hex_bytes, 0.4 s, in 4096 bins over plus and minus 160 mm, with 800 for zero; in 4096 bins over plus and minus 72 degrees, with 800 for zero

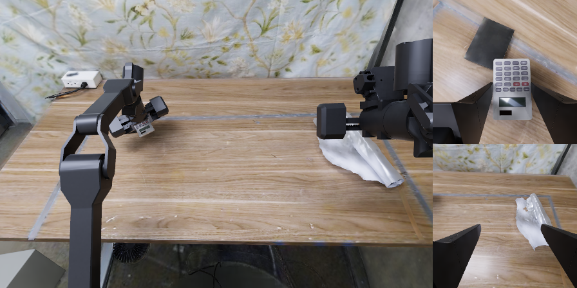R 264 351 387, -1 65 76, 100 -1 2, 86. L -267 579 635, -14 88 45, 86 -11 49, 49. Camera 635, -2 73 68, 100 3 0

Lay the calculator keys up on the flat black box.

800800800800800800000A1E6EA8B97888B8957F06
